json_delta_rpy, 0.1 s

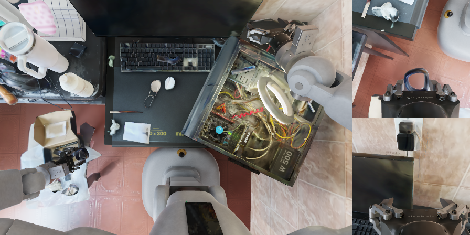R 657 -221 312, 80 12 -59, 16 -99 1, 102. L 174 479 10, 21 -17 -96, -94 -29 -15, 54. Camera 295 74 971, 5 -2 -100, 2 -100 2

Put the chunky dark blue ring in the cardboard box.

{"left": {"position": {"x": -2.8, "y": 13.0, "z": -7.0}, "rotation": {"roll": -0.4, "pitch": -0.4, "yaw": -0.6}, "grip": 0.14}}
